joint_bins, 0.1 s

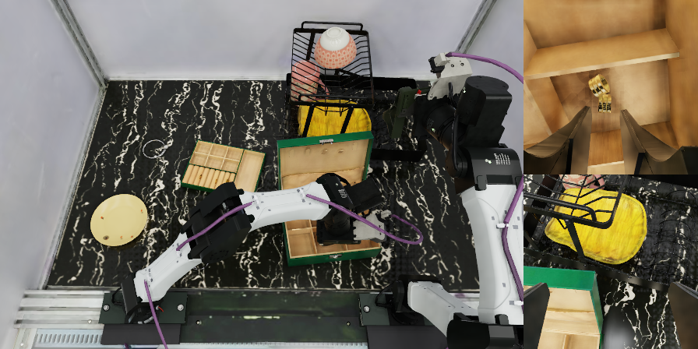R joints -2 61 73 -34 -15 -2, 325 -273 346, 90 23 -37, 23 -97 -5, 84. L joints -69 135 112 -55 7 25, 171 -139 26, -3 -23 -97, -100 9 1, 20. Camera -173 8 942, 51 2 -86, 1 -100 -2

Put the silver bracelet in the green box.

128 128 128 128 128 128 255 128 126 140 114 128 127 65
